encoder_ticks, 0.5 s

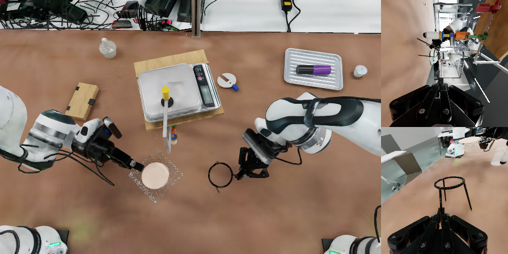R joints 13 7 23 -145 60 127 -131, 240 -154 114, -49 55 -68, 83 54 -16, 6. L joints -34 16 18 -150 -85 82 76, 237 174 205, -39 -92 3, 2 3 100, 2. Camera 3 0 1023, 42 2 -91, 3 -100 -1
2200,2128,2312,403,2732,3495,560,6,1660,2229,2254,340,1086,2983,2911,2

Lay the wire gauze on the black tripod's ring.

2189,2301,2316,486,2796,3409,427,0,1581,2202,2177,294,887,3078,2931,0
